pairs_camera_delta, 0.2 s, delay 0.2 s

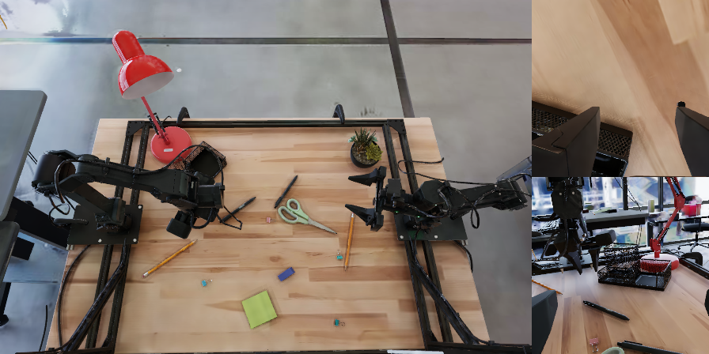R 230 42 901, -97 -21 8, 22 -85 47, 80. L -210 97 1008, 1 27 96, -41 88 -24, 39. Camera 1026, 1 -42 -91

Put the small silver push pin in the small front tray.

R: rotation rx=+0.0 ry=-0.1 rz=+0.0 | L: position x=+18 y=+108 z=-42 rotation rx=-5.5 ry=-5.7 rz=-18.8 grip=+1
